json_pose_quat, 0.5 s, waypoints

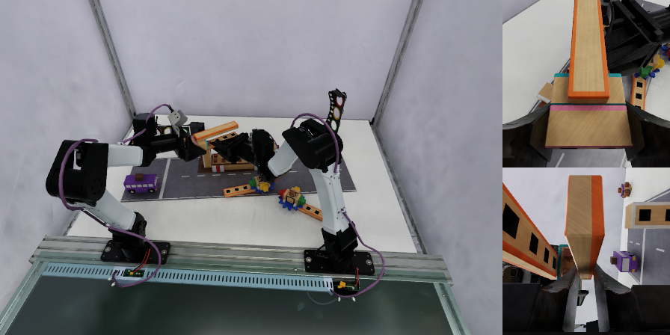R 350 97 155, 57 82 0, 0 1 -100, 16. L 328 152 167, 55 -82 -18, -83 -56 3, 63. Camera -459 -83 819, 72 5 -69, 6 -100 -1
{"right": {"position": [0.350, 0.097, 0.155], "rotation": [0.676, -0.673, 0.214, -0.210], "gripper": 0.016}, "left": {"position": [0.328, 0.152, 0.167], "rotation": [0.308, 0.683, -0.352, 0.561], "gripper": 0.063}}

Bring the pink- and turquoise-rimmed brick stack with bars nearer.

{"right": {"gripper": 0.032}, "left": {"gripper": 0.022}}
